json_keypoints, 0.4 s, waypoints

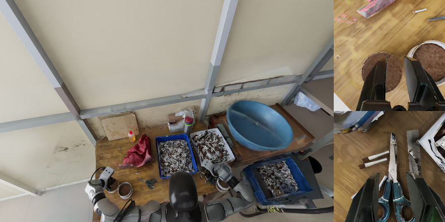R 256 -198 34, 24 32 -92, 78 -62 -2, 28. L 204 393 114, 47 -31 -82, -55 -84 0, 19. Camera -126 78 1079, 67 -2 -74, -3 -100 0
{"right": {"points": [227.2, -237.0, 143.4, 237.0, -183.1, 34.0, 274.6, -213.0, 33.2]}, "left": {"points": [147.0, 430.3, 212.9, 193.1, 376.3, 114.2, 214.7, 409.2, 114.1]}}

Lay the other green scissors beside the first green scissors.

{"right": {"points": [231.3, -230.5, 121.3, 244.0, -178.8, 11.7, 276.1, -204.3, 11.1]}, "left": {"points": [147.3, 430.3, 213.1, 193.2, 376.2, 114.4, 215.0, 409.3, 114.3]}}
